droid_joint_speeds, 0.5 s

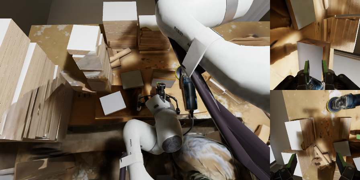R joints 11 4 0 -100 -12 122 113, 661 -224 393, 34 -13 -93, -93 10 -36, 88. L joints 64 -71 -116 -117 -51 178 -122, 521 -180 113, 84 -4 -55, 55 -3 84, 31. Camera 217 -28 822, 38 -4 -92, -5 -100 2

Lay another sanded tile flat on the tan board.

[0.00, 0.00, 0.00, 0.00, 0.00, 0.00, 0.00, 0.00, 0.20, -0.03, -0.09, 0.21, 0.01, 0.03, 0.09, 0.65]
